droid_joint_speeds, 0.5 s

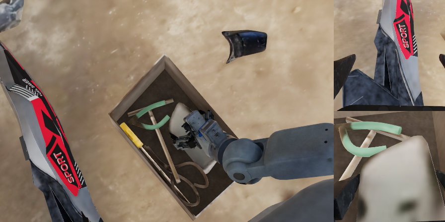R joints -53 46 -40 90 57 0 38, 390 -184 49, 69 9 -72, 17 -98 4, 95. L joints 114 -72 -29 -122 -12 14 -3, 306 217 225, 81 -11 -58, -14 -99 0, 101. Camera 126 42 1219, 26 -17 -95, -55 -84 0

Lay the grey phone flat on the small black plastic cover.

[0.10, 0.11, 0.14, -0.04, 0.03, -0.17, -0.01, 0.47, 0.00, 0.00, 0.00, 0.00, 0.00, 0.00, 0.00, 0.00]
